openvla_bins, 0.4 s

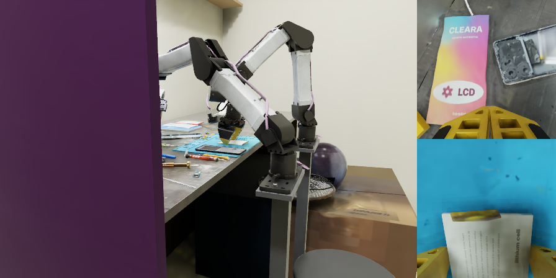R 79 3 1142, -13 95 28, 43 -20 88, 65. L -209 -78 1184, -4 63 78, 100 6 1, 0. Camera 250, -1 -98 -20

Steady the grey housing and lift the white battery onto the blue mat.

128 128 128 128 128 129 147 128 128 128 128 127 126 0
